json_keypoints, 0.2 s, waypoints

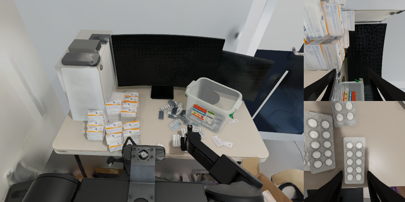R 477 -217 13, 25 -3 -97, -4 -100 2, 42. L 403 99 160, 98 19 -4, 4 -2 100, 56. Camera -124 -22 945, 73 2 -69, 4 -100 1
{"right": {"points": [447.2, -213.8, 129.5, 478.6, -186.3, 12.9, 476.1, -247.9, 14.0]}, "left": {"points": [285.1, 76.0, 164.7, 404.5, 98.3, 197.8, 401.2, 99.6, 122.3]}}

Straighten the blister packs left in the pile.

{"right": {"points": [447.2, -214.0, 129.5, 478.6, -185.6, 12.9, 476.0, -249.2, 14.0]}, "left": {"points": [285.1, 75.9, 164.7, 404.5, 98.3, 198.2, 401.2, 99.6, 121.7]}}
